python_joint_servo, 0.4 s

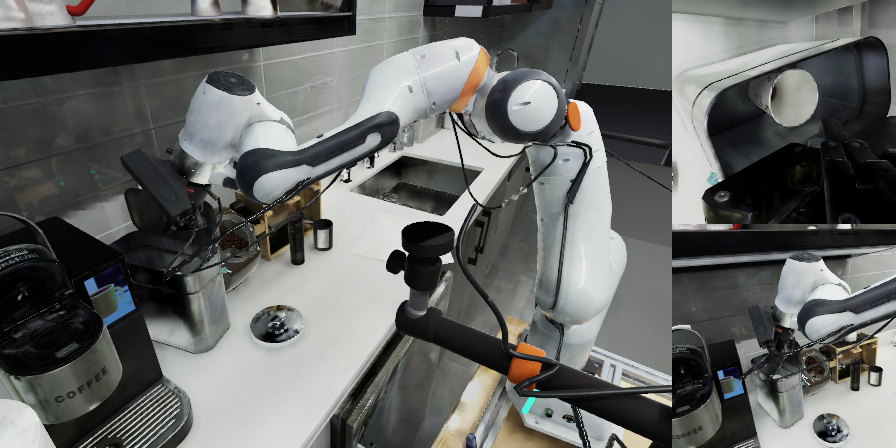R joints -4 21 43 -93 -35 138 138, 668 395 457, 52 17 -84, 85 1 53, 0. Camera -2 724 851, 53 -69 -50, -79 -61 0
arm.servo_j([-0.078, 0.362, 0.748, -1.625, -0.613, 2.410, 2.413])
arm.gripper.move(0.000)

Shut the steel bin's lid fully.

arm.servo_j([-0.246, 0.185, 0.774, -1.813, -0.453, 2.753, 2.360])
